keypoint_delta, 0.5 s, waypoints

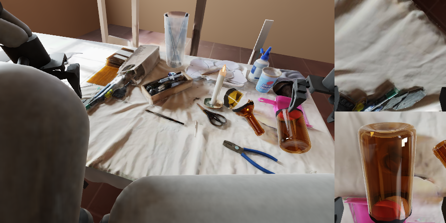R 390 296 281, 1 100 1, -91 0 42, 88. L -261 235 275, 1 100 -1, -94 0 -34, 89. Base. Camera 428, 0 72 70, 100 0 0

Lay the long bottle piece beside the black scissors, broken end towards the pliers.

R518560510505500500497501503 L500500500504500502496500499 B500500500
